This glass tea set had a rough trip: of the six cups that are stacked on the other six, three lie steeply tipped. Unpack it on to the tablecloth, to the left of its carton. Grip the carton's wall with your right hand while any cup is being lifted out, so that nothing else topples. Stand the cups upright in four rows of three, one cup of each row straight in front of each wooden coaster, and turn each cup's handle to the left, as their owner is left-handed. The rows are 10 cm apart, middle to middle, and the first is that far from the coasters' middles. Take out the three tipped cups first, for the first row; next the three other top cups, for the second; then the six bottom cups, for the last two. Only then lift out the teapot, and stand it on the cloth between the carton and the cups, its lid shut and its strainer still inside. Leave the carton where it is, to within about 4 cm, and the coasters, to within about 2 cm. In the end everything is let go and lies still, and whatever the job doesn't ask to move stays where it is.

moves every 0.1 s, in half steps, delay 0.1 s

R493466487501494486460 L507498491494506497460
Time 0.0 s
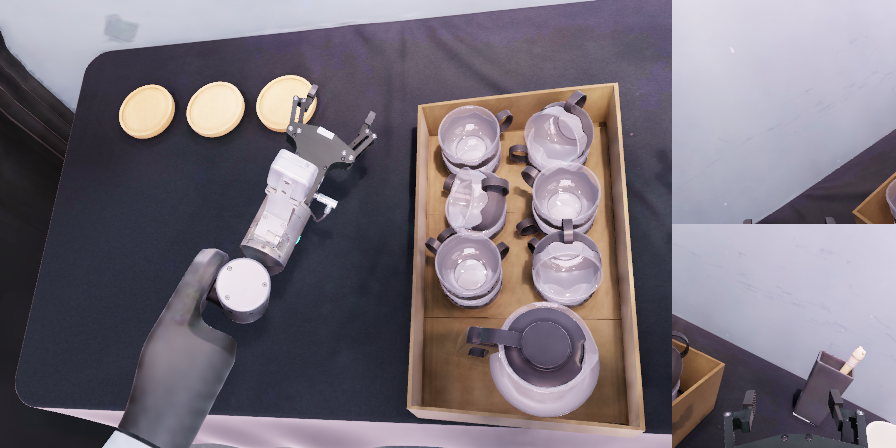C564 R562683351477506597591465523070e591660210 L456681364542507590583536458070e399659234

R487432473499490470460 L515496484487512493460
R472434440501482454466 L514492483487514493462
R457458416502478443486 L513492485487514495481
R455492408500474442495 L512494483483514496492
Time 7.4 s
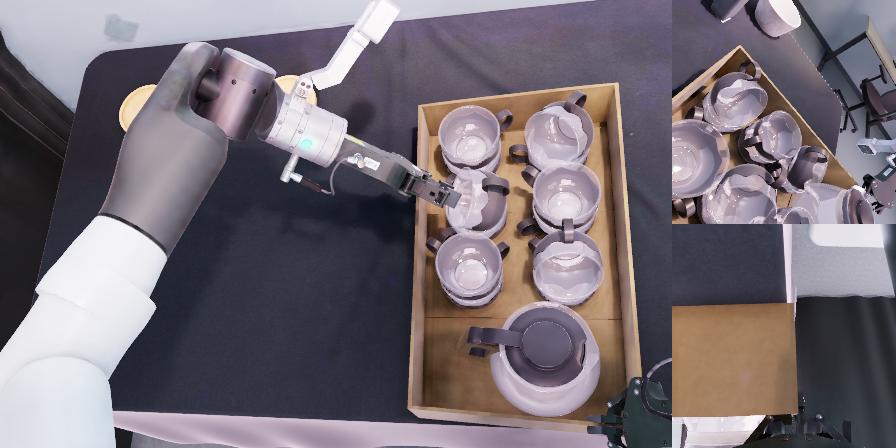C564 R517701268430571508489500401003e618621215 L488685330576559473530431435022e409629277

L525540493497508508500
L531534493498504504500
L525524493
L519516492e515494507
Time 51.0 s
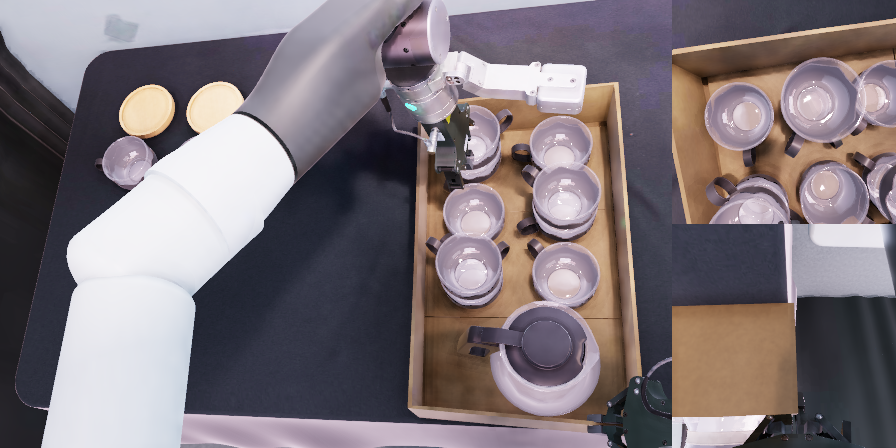C564 R517701269430571508489500401003e618621215 L491699347517598496479499402004e438608289

hold
L500486500
L500472500
L500450502502496500498e484458504
L500436502502492498498e480448502
L495456507
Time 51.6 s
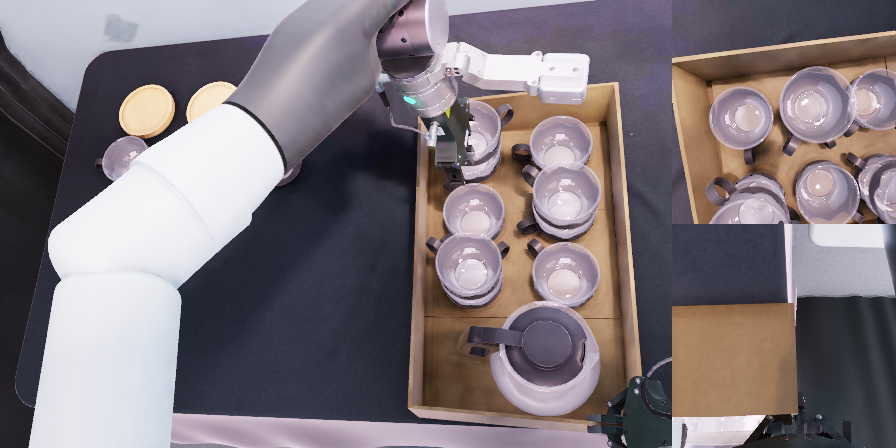C564 R517701269430571508489500401003e618621215 L492693347517598496481499402004e436605289

L497482506
hold
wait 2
L474474501500488500498
L448448501500478500498
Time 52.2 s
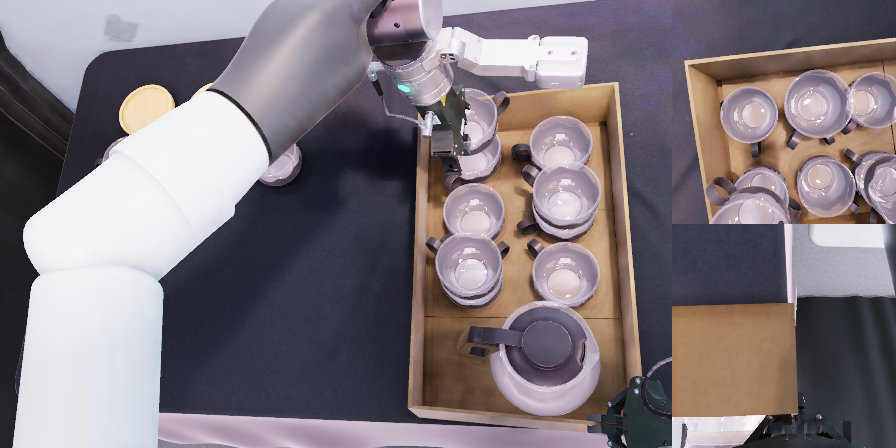C564 R517701269430571508489500401003e618621215 L491688347517598497484499401004e433600289

L406458509502458500498
L384484509502442500498
L376508504500436500498
L384512501500436498498
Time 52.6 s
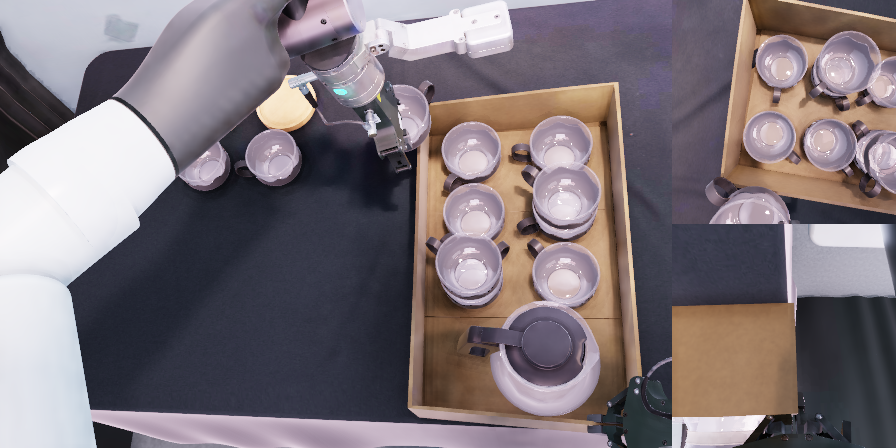C564 R517701269430571508489500401003e618621215 L471683349516599503517500401004e416597286

L391516499500438498498
L394518500500436498498
L398518500500436498498
L398518500498436498498
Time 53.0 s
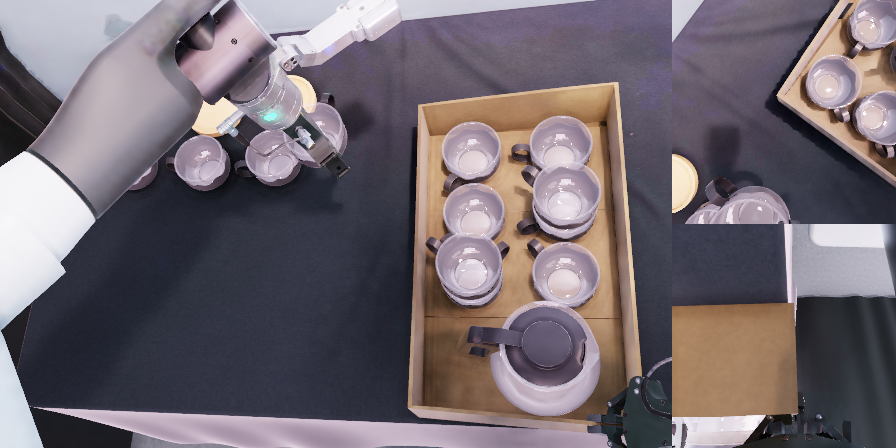C564 R517701269430571508489500401003e618621215 L449686349513599511560501420004e400601279

L402516502500438496498e457510468
L402516504500438498498
L392514505500438502498
L396516502500440502498
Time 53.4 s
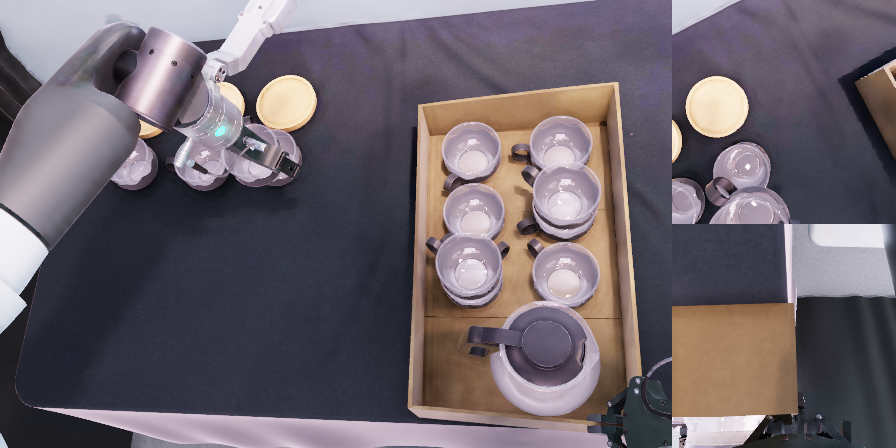C564 R517701269430571508489500401003e618621215 L429690350509598515589499454004e391605273

L404516503500442500498
L406516503500442500498e482490484
L398514504500440500498e485486487
L384512505500438504498
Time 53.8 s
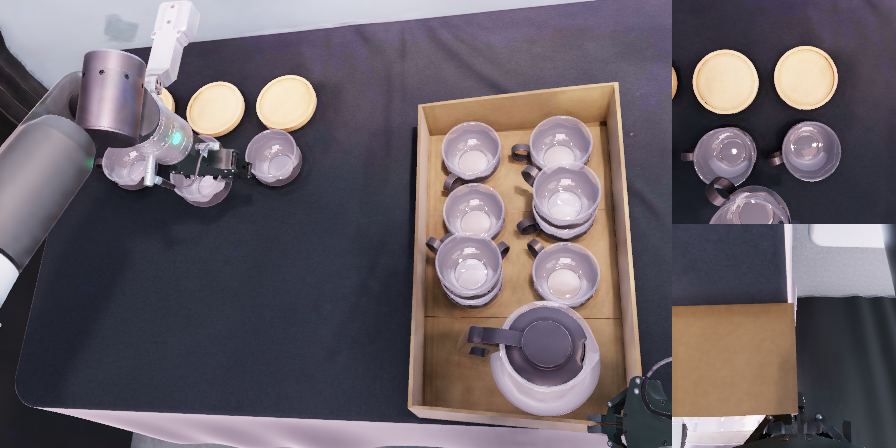C564 R517701269430571508489500401003e618621215 L411693350502599517600498495004e386607268

L382516506500436502498
L382520502500436502498
L375526500500434502498
L371532501500434502498
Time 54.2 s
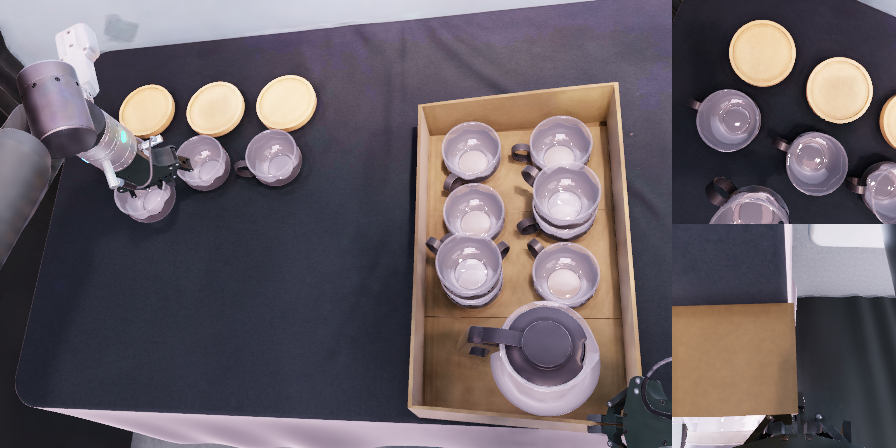C564 R517701269430571508489500401003e618621215 L387696351494598516592499540004e386608267

L398546502498446502498e530554517
L430560501500456498498
L470556499500476498498
L488544497500492500498
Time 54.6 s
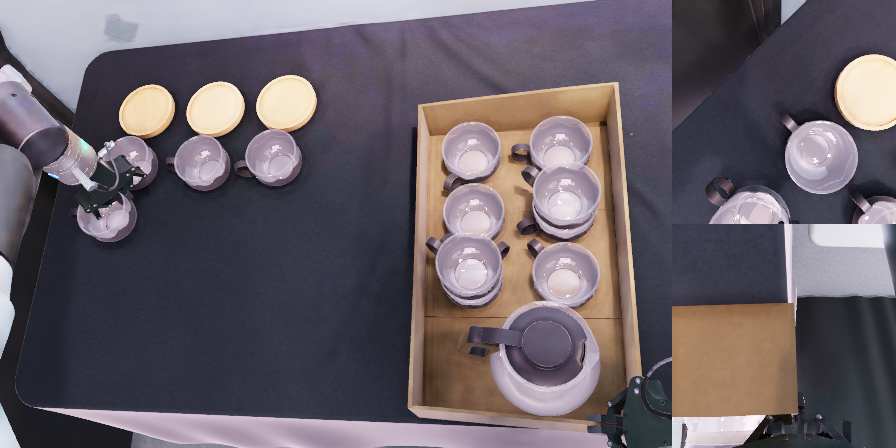C564 R517701269430571508489500401003e618621215 L369705352488598513573500569004e391616271

L500530500
L498522496e517526504
L498510498e510522501
L508508501
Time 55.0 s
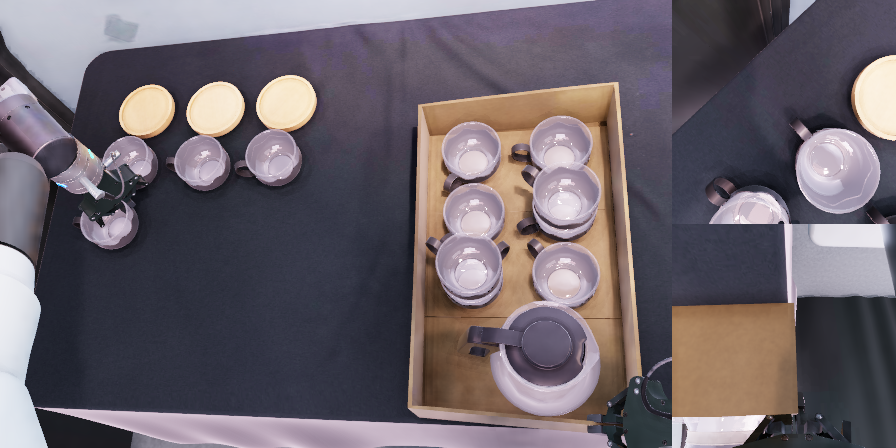C564 R517701269430571508489500401003e618621215 L367710352486598513572501569004e394620272

L504502500
hold
hold
hold
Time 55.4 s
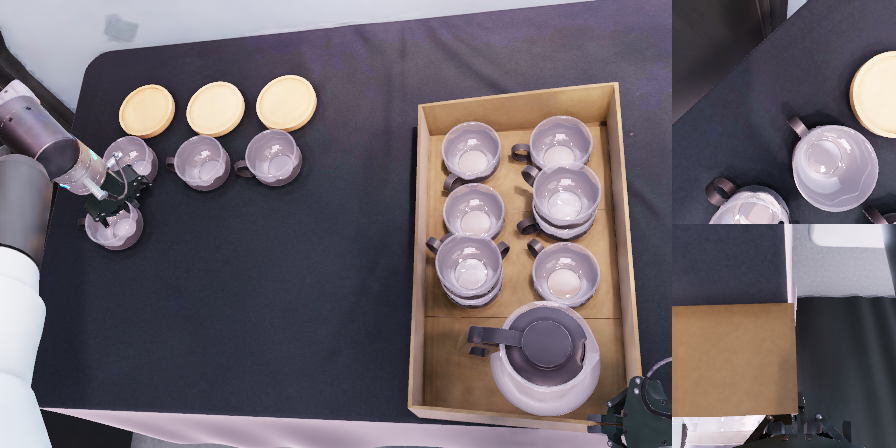C564 R517701269430571508489500401003e618621215 L368711352488598513572500570004e395621272

hold
L498500500500500500518
L500500500500500500518
L500500500500500500514
